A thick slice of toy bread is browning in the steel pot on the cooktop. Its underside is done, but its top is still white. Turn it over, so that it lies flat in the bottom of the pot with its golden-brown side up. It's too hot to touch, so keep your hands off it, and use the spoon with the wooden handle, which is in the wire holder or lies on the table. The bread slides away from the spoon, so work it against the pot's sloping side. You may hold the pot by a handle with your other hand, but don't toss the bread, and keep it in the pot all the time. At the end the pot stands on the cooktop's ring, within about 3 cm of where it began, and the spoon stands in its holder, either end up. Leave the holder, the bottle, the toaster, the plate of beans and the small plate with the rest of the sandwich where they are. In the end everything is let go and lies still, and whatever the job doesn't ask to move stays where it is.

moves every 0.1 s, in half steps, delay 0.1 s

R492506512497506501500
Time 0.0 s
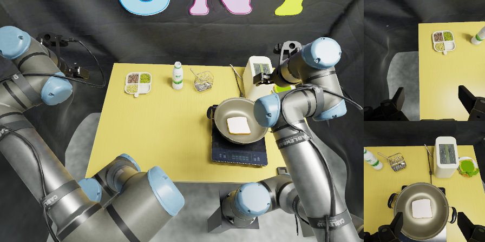C559 R587658389501588547600500499088 L404657390501588548600499498087

R482514523496512501500
R459530554492528504500
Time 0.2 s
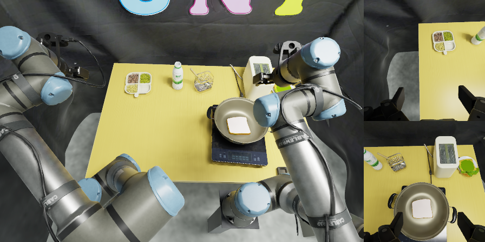C559 R586659390501588547600500497088 L404657390501588548600499498087

R441542575488540504500
R425552597485550508500
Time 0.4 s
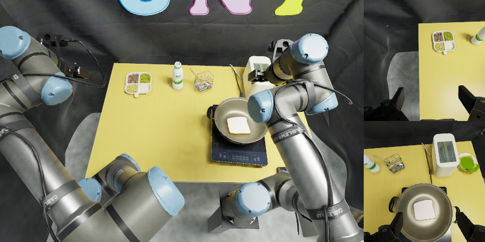C559 R582662395505590544599501488088 L404657390501588548600499498087

R422554598485552508500
R420558600485554508500
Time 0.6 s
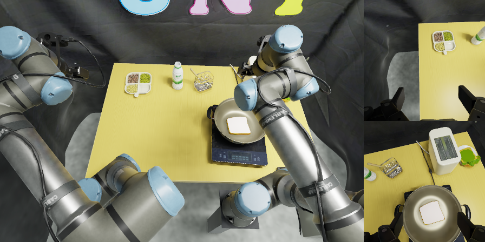C559 R576667403509592538596502472088 L404657390501588548600499498087

R420558600485554506500
R420558600485552508500
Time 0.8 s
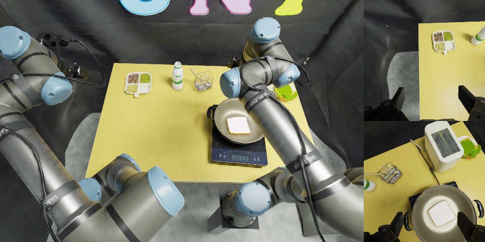C559 R568672412513594532590503456088 L404657390501588548600499498087

R422558598485550508500
R424562595486550510494
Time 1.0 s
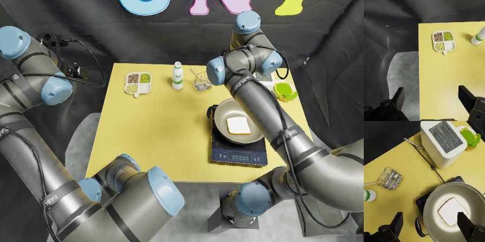C559 R561677421516596525581502441088 L404657390501588548600499498087

R427564591489548509494
R428568588492546512487
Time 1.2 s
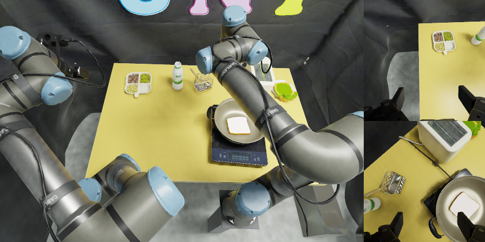C559 R555683430516597518571501429085 L404657390501588548600499498087

R431568584492544512493
R432570583494544513485
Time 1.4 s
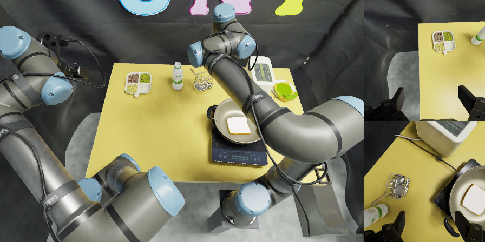C559 R548689438515598513560502420078 L404657390501588548600499498087

R434570583494544513491
R434572583496542513484
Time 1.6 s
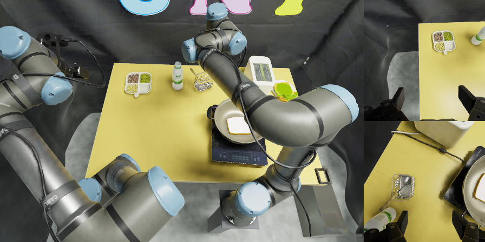C559 R542695445513599509548502412071 L404657390501588548600499498087

R436570584496542513491
R436570582496542513484
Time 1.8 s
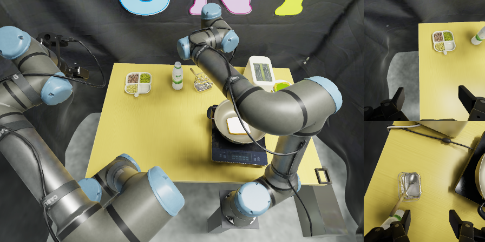C559 R536702452510599506536502407063 L404657390501588548600499498087

R435570581494544513491
R441564575494540513486
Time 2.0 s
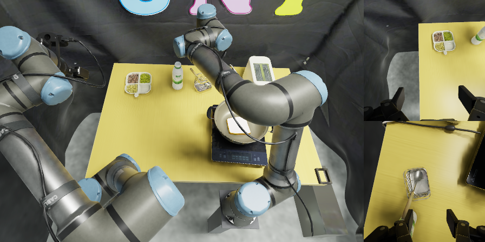C559 R530708460506600504523502403054 L404657390501588548600499498087

R448558567496534511494
R466540545497524508492
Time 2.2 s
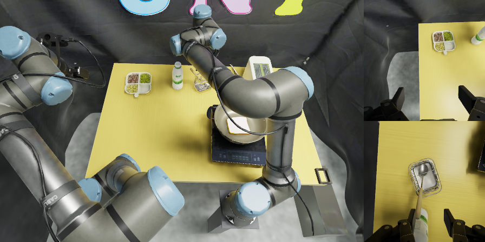C559 R525714466503600501510501401047 L404657390501588548600499498087

R475528532499516504500
R489510513499506502500
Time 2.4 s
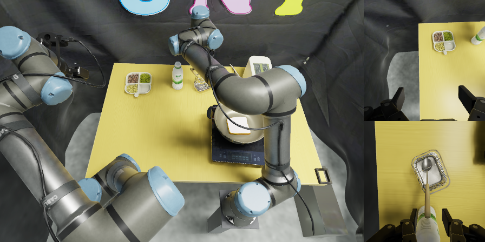C559 R522717470500600500503500400044 L404657390501588548600499498087

R496506505
hold
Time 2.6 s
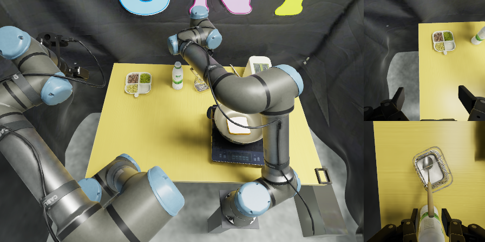C559 R521718472500600500501500400043 L404657390501588548600499498087

hold
hold
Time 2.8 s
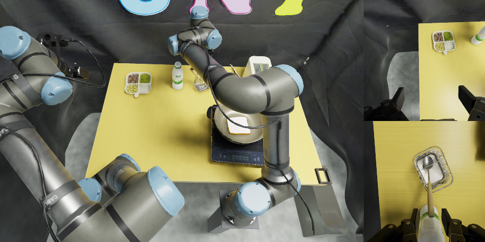C559 R521718472500600500502500400043 L404657390501588548600499498087

R502506501498498499500
R502514501498496499500
R503534499494490500500
R501550498494488500500
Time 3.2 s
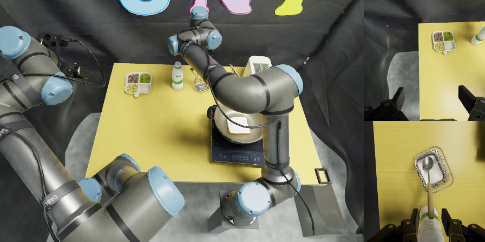C559 R521720472500600499503499400043 L404657390501588548600499498087

R501554496494490500500
R501544498496494499500
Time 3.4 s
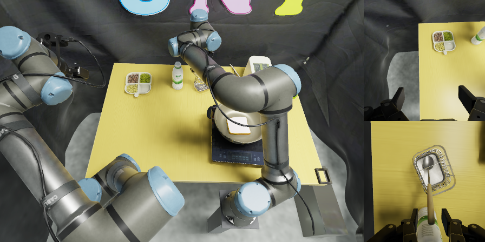C559 R521724471500600497507497400043 L404657390501588548600499498087

R501532498
R502522501
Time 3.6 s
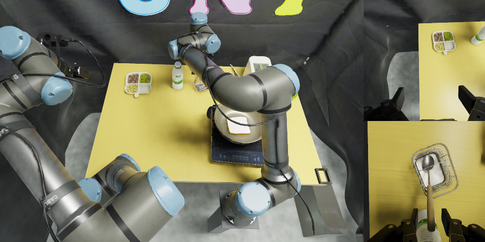C559 R521728471500600496509496400043 L404657390501588548600499498087

R502512501500500500460
R500508500500500500460
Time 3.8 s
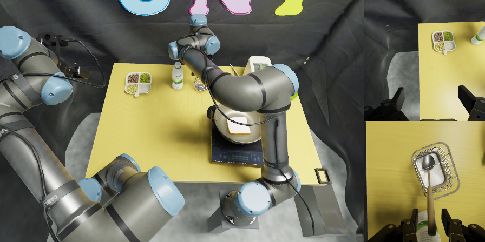C559 R521729471500600496509496400042 L404657390501588548600499498087

R500504500500500500460
R500502500500500500475
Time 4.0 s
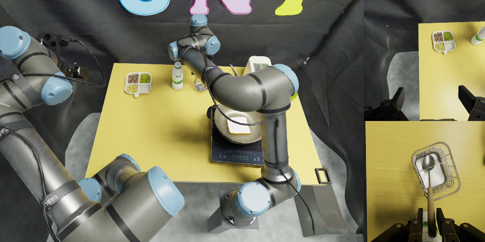C559 R521729471500600496509496400019 L404657390501588548600499498087

R500502500500500500487
R500502500500500500488
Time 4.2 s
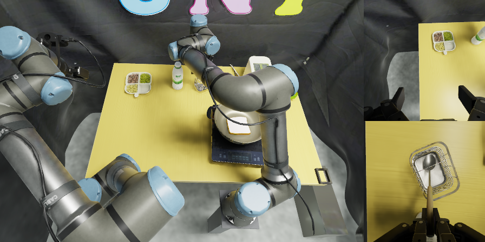C559 R521730471500600496509496400013 L404657390501588548600499498087

R500502500500500500488
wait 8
R492486497
R486470497
R466436495
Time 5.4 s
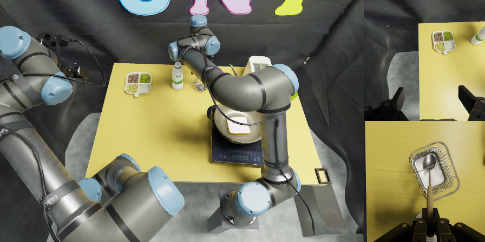C559 R521729471500600496509496401013 L404657390501588548600499498087

R451408494
R444386492
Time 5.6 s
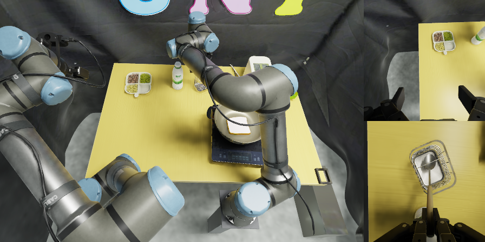C559 R518724470501600495509495401013 L404657390501588548600499498087

R448380493
R475390468499484502490
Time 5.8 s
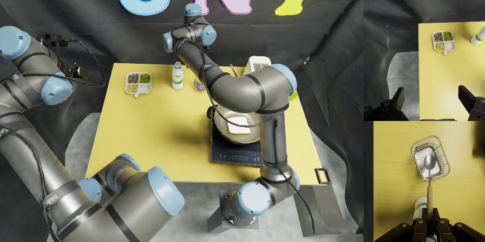C559 R513714470501600495509495401013 L404657390501588548600499498087

R500404443499468504490
R538430401498440506490
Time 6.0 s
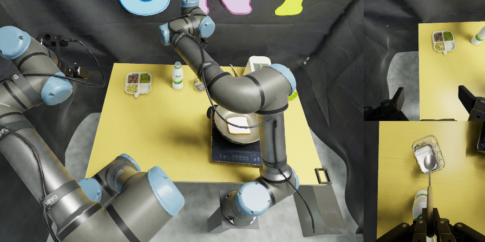C559 R511705467500600495514495401013 L404657390501588548600499498087

R557446380498428506490
R578458368498418506490
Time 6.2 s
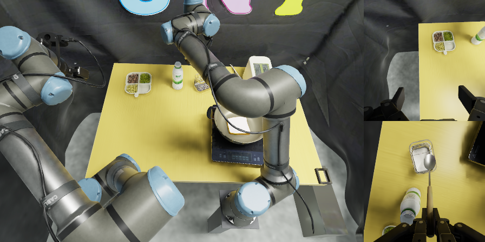C559 R514699458500600494533494406013 L404657390501588548600499498087

R585458374498418506490
R595458382497418508490
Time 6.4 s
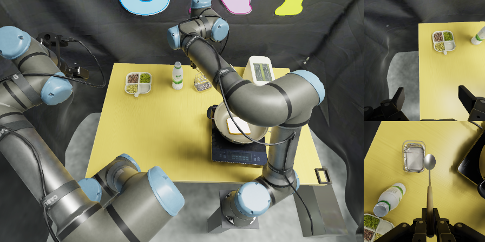C559 R522696446500600493556494417013 L404657390501588548600499498087

R600460386497418508490
R609460395497418508490
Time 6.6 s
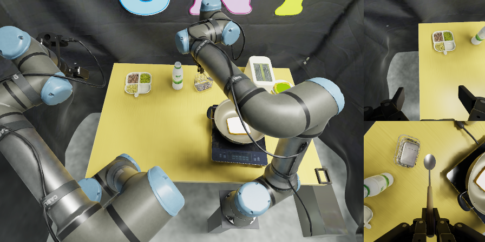C559 R530692435499600492575495435013 L404657390501588548600499498087

R614462401498418506490
R620464414496418505490
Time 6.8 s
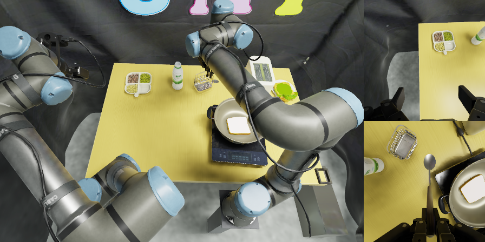C559 R540689426499600491590496456013 L404657390501588548600499498087

R622466419496416505490
R631474426497410503490
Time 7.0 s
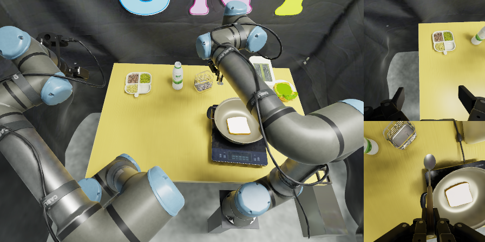C559 R554686416501599489599498488013 L404657390501588548600499498087

R634482427496406501490
R640494435494400498490
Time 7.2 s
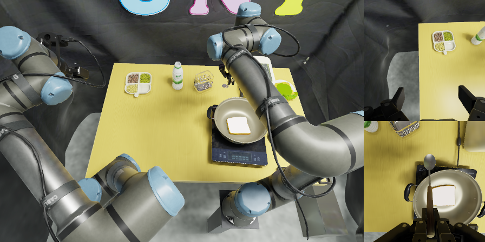C559 R563684411503599489600499510013 L404657390501588548600499498087

R643500440495396496490
R637506451495394496490
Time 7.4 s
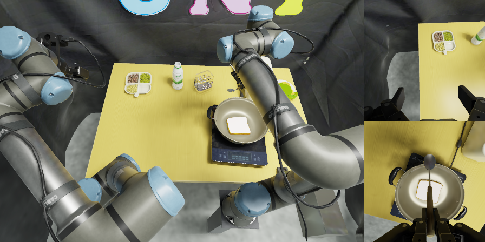C559 R579684404508599488588498548013 L404657390501588548600499498087

R632508460496392494490
R615510471496392494490
